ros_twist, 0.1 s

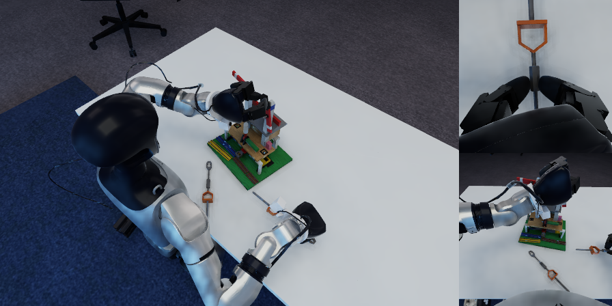R 230 -283 48, 4 31 -95, 100 -7 1, 10, tips -12 75 127, -11 93 124, -49 43 59. L 362 -51 273, 96 -27 -5, -26 -95 19, 18, tips 6 69 125, 7 94 131, 46 40 57. Camera -106 -358 794, 43 39 -81, 67 -74 0

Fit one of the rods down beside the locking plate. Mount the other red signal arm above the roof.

right_twist: {linear: {x: 0.000, y: 0.000, z: 0.000}, angular: {x: 0.00, y: 0.00, z: 0.00}}
right_gripper: {position: 0.000}
right_thumb: {thumb_x: 0.000, thumb_y: 0.000, thumb_z: 0.000}
right_index: {index_x: 0.000, index_y: 0.000, index_z: 0.000}
right_middle: {middle_x: 0.000, middle_y: 0.000, middle_z: 0.000}
left_twist: {linear: {x: -0.012, y: 0.014, z: -0.007}, angular: {x: -0.61, y: 0.15, z: -0.07}}
left_gripper: {position: 0.000}
left_thumb: {thumb_x: 0.000, thumb_y: 0.000, thumb_z: 0.000}
left_index: {index_x: 0.000, index_y: 0.000, index_z: 0.000}
left_middle: {middle_x: 0.000, middle_y: 0.000, middle_z: 0.000}
